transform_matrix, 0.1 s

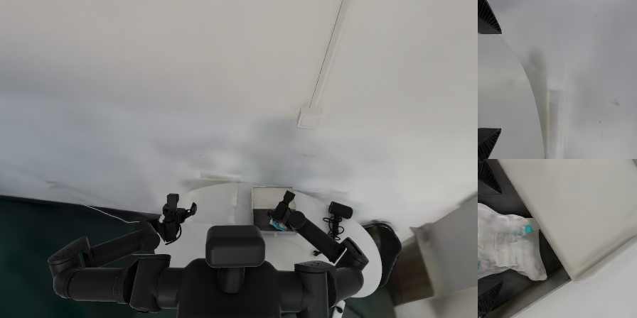R 433 -250 22, 27 -15 -95, -48 -88 0, 103. L 440 272 170, 82 1 -58, 1 -100 1, 108. Camera -122 -13 1253, 62 1 -78, 5 -100 2
right matrix: 0.837 -0.478 0.267 0.433 -0.454 -0.878 -0.148 -0.250 0.305 0.003 -0.952 0.022; gripper: 0.103
left matrix: 0.578 0.015 0.816 0.440 0.018 -1.000 0.005 0.272 0.816 0.011 -0.578 0.170; gripper: 0.108

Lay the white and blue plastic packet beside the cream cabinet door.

right matrix: 0.837 -0.479 0.266 0.434 -0.456 -0.878 -0.147 -0.249 0.304 0.001 -0.953 0.021; gripper: 0.060
left matrix: 0.578 0.015 0.816 0.440 0.019 -1.000 0.006 0.271 0.816 0.012 -0.578 0.170
